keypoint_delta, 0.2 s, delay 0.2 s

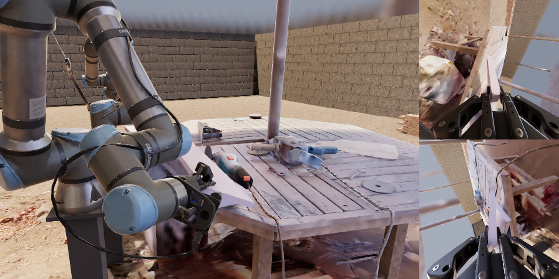R -2 305 678, 42 28 86, -37 92 -12, 23. L -420 303 1952, 91 30 -27, 35 -93 14, 23. Camera 421, 0 26 97, 100 0 0

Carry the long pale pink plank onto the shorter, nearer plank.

R499517500491521497508479503 L499516499493520497508479503
